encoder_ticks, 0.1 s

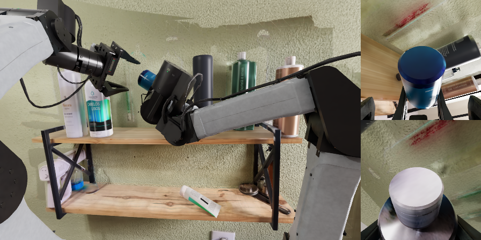R joints 67 85 67 51 64 90, 283 54 454, 97 0 24, 21 50 -84, 57. L joints 10 62 98 -53 49 -46, 255 146 499, 75 -63 -19, -21 -50 84, 84. Camera -234 5 444, 99 -1 -16, -1 -100 -2
2815,3012,2807,2629,2773,3067,57,2161,2753,3160,1446,2600,1526,84

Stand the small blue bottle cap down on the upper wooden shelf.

2803,3029,2832,2628,2746,3067,42,2153,2754,3173,1456,2599,1521,83
